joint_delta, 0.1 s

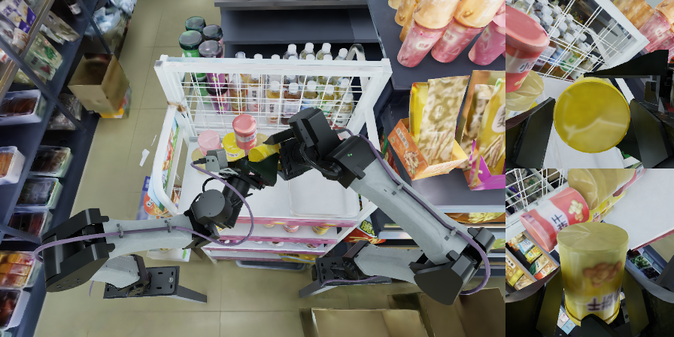R joints 38 71 72 -50 6 105, 264 -82 273, 58 33 -74, -71 -24 -66, 61. L joints -68 87 41 58 -43 -33, 252 -55 280, 90 -41 16, -41 -64 65, 80. Camera -101 -22 896, 46 -1 -89, -5 -100 -1

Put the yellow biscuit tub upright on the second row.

R500500500500500500490 L501498504496502497486
